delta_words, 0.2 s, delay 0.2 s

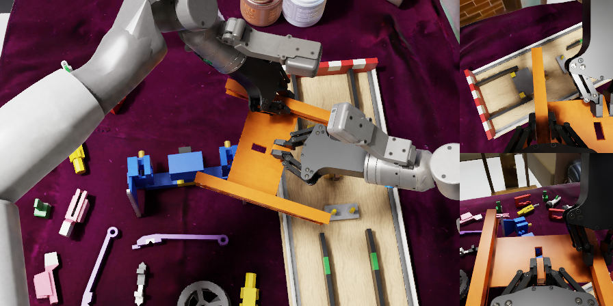R 75 871 296, -88 38 27, 29 -2 96, 9. L 87 875 375, 59 79 -17, -28 1 -96, 17. Camera 1113, 0 95 32, 100 0 0

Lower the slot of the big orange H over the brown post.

R right 1 down 1 close 9 L right 1 up 1 tipaway 0 open 15
